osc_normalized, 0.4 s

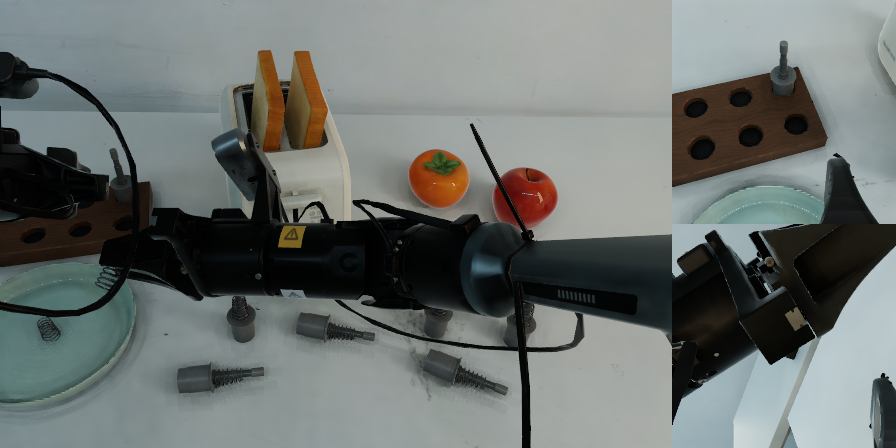R 336 189 176, 16 97 -16, 39 -21 -90, 14. L 411 263 197, 80 -6 -60, -8 -100 -1, 35. Camera 19 29 507, 73 -2 -68, -1 -100 2

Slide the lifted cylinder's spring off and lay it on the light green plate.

[0.000, 0.000, 0.000, 0.000, 0.000, 0.000, 0.80, -0.321, -0.096, 0.100, -0.006, -0.072, -0.086, 0.29]
